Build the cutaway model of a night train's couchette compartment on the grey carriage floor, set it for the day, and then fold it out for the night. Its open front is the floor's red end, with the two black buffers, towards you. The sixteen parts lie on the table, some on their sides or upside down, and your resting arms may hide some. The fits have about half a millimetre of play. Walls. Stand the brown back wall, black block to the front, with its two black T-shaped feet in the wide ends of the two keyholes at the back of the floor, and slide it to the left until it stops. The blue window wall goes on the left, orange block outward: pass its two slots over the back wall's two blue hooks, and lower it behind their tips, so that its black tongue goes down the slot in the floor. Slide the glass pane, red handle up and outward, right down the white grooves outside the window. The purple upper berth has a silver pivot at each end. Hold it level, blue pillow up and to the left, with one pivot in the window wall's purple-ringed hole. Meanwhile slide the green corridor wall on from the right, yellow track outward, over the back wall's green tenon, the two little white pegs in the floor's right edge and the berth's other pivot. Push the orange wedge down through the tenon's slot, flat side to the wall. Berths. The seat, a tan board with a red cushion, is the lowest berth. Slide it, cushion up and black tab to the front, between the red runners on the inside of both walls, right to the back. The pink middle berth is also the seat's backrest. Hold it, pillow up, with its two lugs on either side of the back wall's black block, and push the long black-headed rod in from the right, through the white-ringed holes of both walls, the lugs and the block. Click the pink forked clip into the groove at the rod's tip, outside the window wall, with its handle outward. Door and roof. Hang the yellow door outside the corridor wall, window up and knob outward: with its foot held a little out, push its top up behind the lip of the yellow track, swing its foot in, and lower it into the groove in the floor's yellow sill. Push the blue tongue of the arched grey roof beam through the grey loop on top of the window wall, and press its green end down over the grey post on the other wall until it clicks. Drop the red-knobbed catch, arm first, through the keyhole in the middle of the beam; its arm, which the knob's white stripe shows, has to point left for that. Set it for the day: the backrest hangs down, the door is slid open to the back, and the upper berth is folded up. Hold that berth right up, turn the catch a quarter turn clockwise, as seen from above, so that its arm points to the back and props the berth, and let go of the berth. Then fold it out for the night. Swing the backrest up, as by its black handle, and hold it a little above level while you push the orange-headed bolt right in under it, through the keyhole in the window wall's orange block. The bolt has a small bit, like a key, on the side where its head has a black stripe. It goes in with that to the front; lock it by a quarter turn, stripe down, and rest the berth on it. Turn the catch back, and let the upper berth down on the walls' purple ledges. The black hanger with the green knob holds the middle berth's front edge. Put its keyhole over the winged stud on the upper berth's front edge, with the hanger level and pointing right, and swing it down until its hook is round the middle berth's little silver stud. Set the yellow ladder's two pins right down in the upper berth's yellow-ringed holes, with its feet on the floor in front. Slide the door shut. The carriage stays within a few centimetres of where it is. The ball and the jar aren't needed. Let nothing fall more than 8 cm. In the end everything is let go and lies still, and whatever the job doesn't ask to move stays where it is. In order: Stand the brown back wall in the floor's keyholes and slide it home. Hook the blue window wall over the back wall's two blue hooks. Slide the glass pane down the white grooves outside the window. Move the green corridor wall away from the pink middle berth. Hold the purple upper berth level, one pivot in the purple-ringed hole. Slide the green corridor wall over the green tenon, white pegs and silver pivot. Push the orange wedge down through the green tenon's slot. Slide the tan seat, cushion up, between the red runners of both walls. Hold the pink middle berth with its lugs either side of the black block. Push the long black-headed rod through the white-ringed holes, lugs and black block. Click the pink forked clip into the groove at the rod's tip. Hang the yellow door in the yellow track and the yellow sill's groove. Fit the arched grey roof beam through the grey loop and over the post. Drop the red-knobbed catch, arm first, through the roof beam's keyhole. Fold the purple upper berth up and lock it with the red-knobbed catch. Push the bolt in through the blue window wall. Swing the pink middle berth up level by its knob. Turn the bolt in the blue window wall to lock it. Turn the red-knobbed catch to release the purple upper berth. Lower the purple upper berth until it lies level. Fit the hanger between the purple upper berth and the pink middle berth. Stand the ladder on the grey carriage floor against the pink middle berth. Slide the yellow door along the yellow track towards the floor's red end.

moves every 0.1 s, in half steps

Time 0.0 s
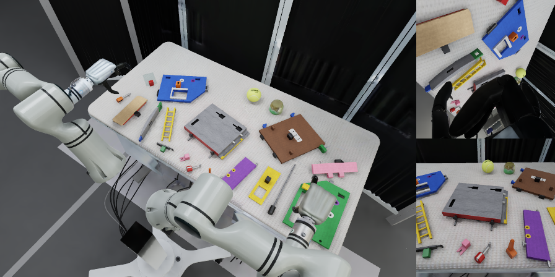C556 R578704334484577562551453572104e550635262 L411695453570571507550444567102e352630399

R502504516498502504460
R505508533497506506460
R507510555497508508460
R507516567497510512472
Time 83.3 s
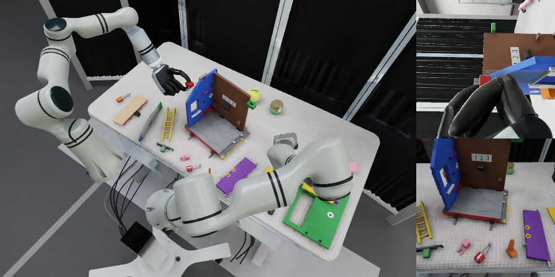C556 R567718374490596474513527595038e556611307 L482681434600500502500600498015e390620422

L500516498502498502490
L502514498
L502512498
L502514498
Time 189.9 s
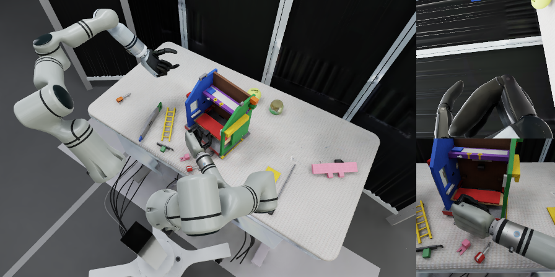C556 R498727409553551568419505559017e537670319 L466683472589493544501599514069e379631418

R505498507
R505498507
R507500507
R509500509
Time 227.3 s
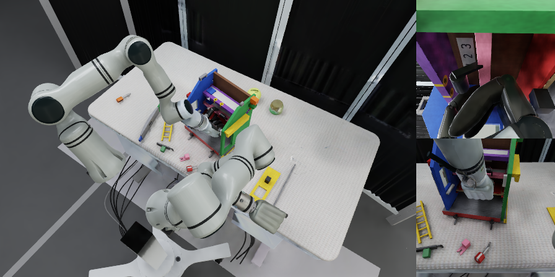C556 R557731331540566563584500446034e532650343 L509709426524497597502600503011e453612395

R496502498
R496502498
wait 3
R502514502
R503526506
R505526509
R504514504
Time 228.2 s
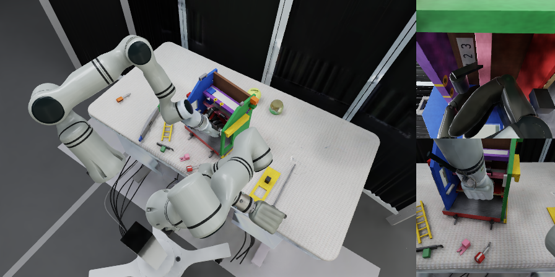C556 R557736332540567563584500446034e531652342 L509709426524497597502600503011e453612395

R504512504
R504514504
R502514504
R502512504
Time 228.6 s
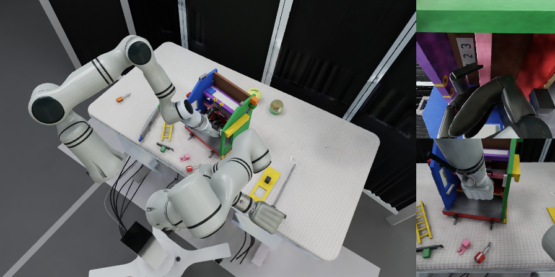C556 R558738333540567563584500446034e531653342 L509709426524497597502600503011e453612395

R504514504
R504514504
R502508504
R502502502
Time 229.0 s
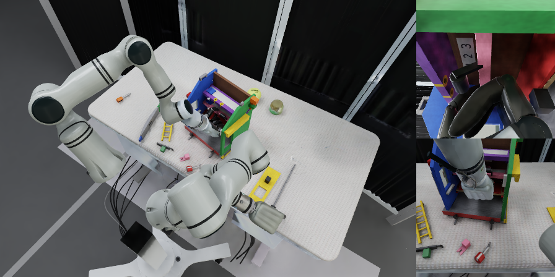C556 R558740333540567563584500446034e530654342 L509709426524497597502600503011e453612395

hold
R502500502502498500466
R502500502502498500466
R502500502500500500487
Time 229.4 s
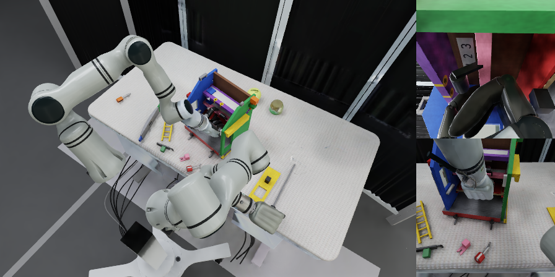C556 R558740333540567563585500447017e530654342 L509709426524497597502600503011e453612395

R502500500500500500487
R500500500500500500487
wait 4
R500490500
R500480500
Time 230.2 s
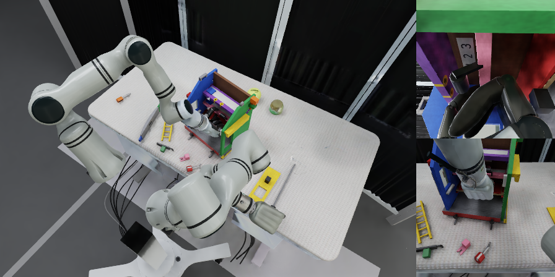C556 R558739333539567563585500447017e531653342 L509709426524497597502600503011e453612395

R505460507500498500490
R511446513498494502490
R525436533496484504490
R536434546491476507490
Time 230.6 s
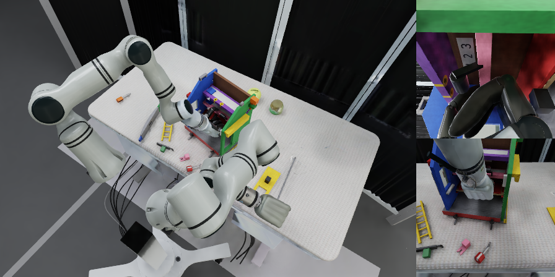C556 R561728337532571563589501454017e536642343 L509709426524497597502600503011e453612395

R544436559491470509490
R550440563493468511490e541400474
R548446559499466508490e540412464
R543450553505466507490
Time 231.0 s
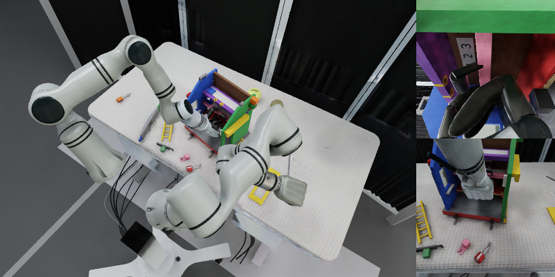C556 R570717349511575565597506477017e543623338 L509709426524497597502600503011e453612395

R536460542508464505490
R536462540512462503490
R533468533510460503490
R535466534512462501490
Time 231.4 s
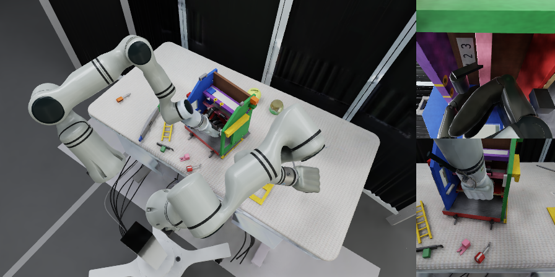C556 R577709357490570571599509505017e549612327 L509709426524497597502600503011e453612395

R533468533512462501490
R531468531510462501490
R526474525511464495490
R518482518513468489490
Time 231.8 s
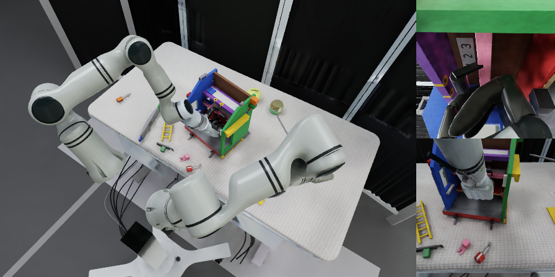C556 R582704363473564572595506531017e553607316 L509709426524497597502600503011e453612395

R505494509514472481490
R498498502515474475490
R490504499517476474490e525576470
R490504499517476474490e521580470
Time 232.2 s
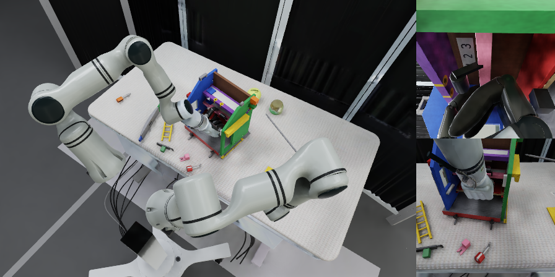C556 R582703364470561573587485548017e557619310 L509709426524497597502600503011e453612395

R490504499517476474490
R490504499517476474490
R488504499519476474490
R488504499519476474490
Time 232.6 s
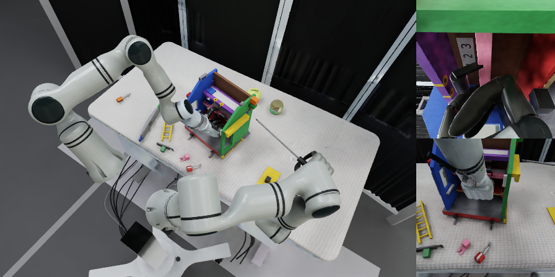C556 R580703364469558575572463558017e558633306 L509709426524497597502600503011e453612395

R489510505514480477490
R491514509512484481490
R494514516507490491490
R499514514
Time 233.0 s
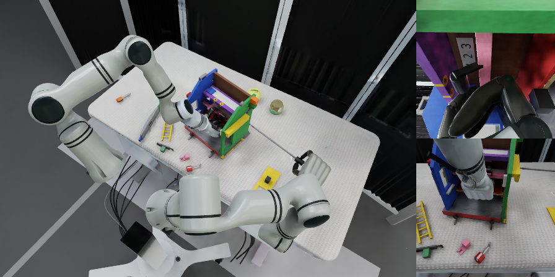C556 R579706366468556576562452562017e557643304 L509709426524497597502600503011e453612395

R501512514502498498490
R501510514
R501510510
R503508510
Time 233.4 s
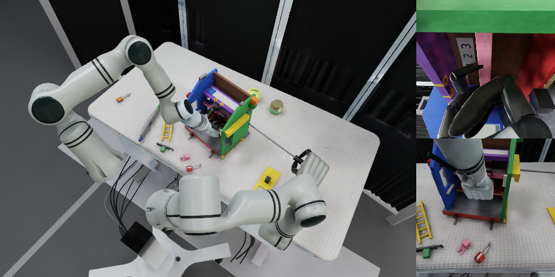C556 R580708369468556576561451562017e556646305 L509709426524497597502600503011e453612395

R503508510
R501506512
R499504508
R500500504
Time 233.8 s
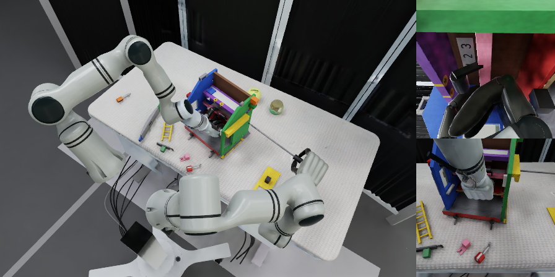C556 R580709370468556576561451562017e556647306 L509709426524497597502600503011e453612395

hold
hold
L500498500
L500498502
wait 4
R498502504
R495502510
R493504511
R491502509502498500490
